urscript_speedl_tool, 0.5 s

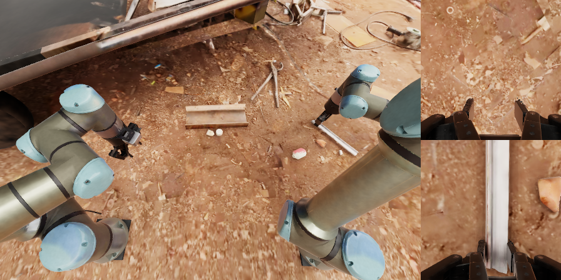R 555 736 459, 2 100 -4, -79 0 -62, 31. L -309 616 261, 0 100 0, -35 0 -93, 56. Camera 759, 0 90 44, 100 0 0

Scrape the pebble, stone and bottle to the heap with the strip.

speedl(in_tool([0.003, 0.028, 0.012, -0.01, -0.05, 0.19]), a=5) # right
rq_move(255) # right
speedl(in_tool([0.000, 0.000, 0.000, 0.00, 0.00, 0.00]), a=5) # left
rq_move(91) # left
